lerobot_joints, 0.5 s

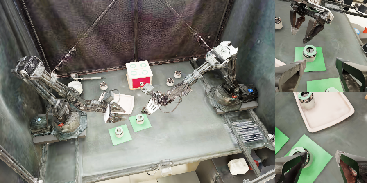R joints 10 20 19 -56 30 100, -3 35 70, 32 55 -77, 73 -66 -17, 53. L joints -17 -22 76 -20 -29 0, -60 161 124, -12 -89 -45, -98 2 20, 53. Camera -703 218 1040, 65 -13 -75, -20 -98 0
{"right_j1.pos": 9.8, "right_j2.pos": 19.7, "right_j3.pos": 18.6, "right_j4.pos": -55.6, "right_j5.pos": 30.1, "right_j6.pos": 99.9, "right_grip.pos": 100, "left_j1.pos": -16.9, "left_j2.pos": -21.9, "left_j3.pos": 75.8, "left_j4.pos": -20.1, "left_j5.pos": -28.6, "left_j6.pos": -0.1, "left_grip.pos": 100}

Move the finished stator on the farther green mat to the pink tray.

{"right_j1.pos": 6.9, "right_j2.pos": 20.4, "right_j3.pos": 15.8, "right_j4.pos": -50.4, "right_j5.pos": 15.6, "right_j6.pos": 74.8, "right_grip.pos": 100, "left_j1.pos": -1.6, "left_j2.pos": -40.4, "left_j3.pos": 83.6, "left_j4.pos": -18.0, "left_j5.pos": -17.0, "left_j6.pos": 0.6, "left_grip.pos": 100}
